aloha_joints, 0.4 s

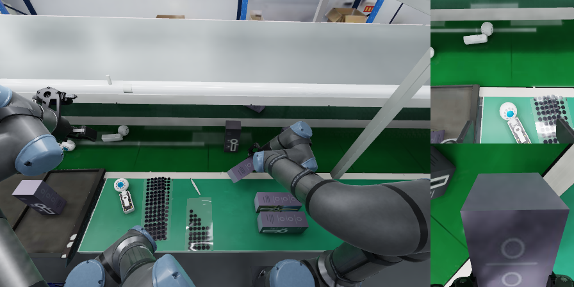R joints -83 -95 -123 -41 118 59, 488 -258 132, 11 48 -87, -74 -54 -40, 64. L joints -44 -53 -109 -85 71 41, 372 372 426, 49 3 -87, 3 -100 -2, 87. Camera -96 -56 932, 67 -3 -75, -1 -100 2
[-0.767, -0.925, -1.907, -1.491, 1.240, 0.707, 0.99, -1.454, -1.652, -2.144, -0.723, 2.057, 1.026, 0.73]

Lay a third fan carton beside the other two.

[-0.767, -0.925, -1.907, -1.491, 1.240, 0.707, 0.99, -1.693, -1.640, -2.136, -0.988, 2.007, 1.411, 0.26]
